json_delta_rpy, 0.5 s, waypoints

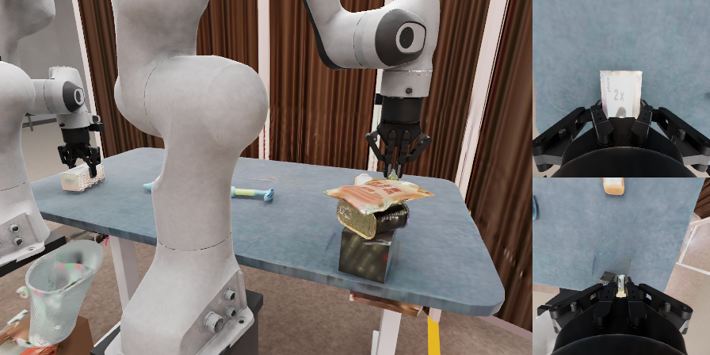R 355 -505 176, 0 0 -100, 22 -98 0, 10. L 333 444 48, -1 0 -100, 23 -97 0, 60. Camera -355 -527 393, 86 38 -33, 41 -91 0

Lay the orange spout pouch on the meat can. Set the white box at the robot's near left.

{"right": {"position": {"x": -0.8, "y": 1.9, "z": -7.2}, "rotation": {"roll": -0.1, "pitch": -0.3, "yaw": -0.1}, "grip": 0.54}, "left": {"position": {"x": -1.0, "y": 0.4, "z": -9.3}, "rotation": {"roll": 0.1, "pitch": 0.1, "yaw": 0.0}, "grip": 1.00}}
